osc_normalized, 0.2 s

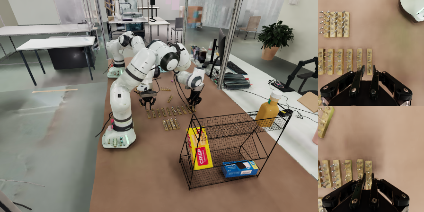R 576 -283 27, -4 0 -100, 100 -2 -4, 22. L 195 -256 49, -1 -17 -99, -100 2 1, 34. Camera 41 -1402 865, 17 81 -57, 98 -21 0

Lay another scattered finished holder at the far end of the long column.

[0.003, 0.000, -0.017, 0.003, -0.008, -0.005, 1.00, -0.002, 0.005, -0.096, 0.000, 0.000, 0.000, 0.25]
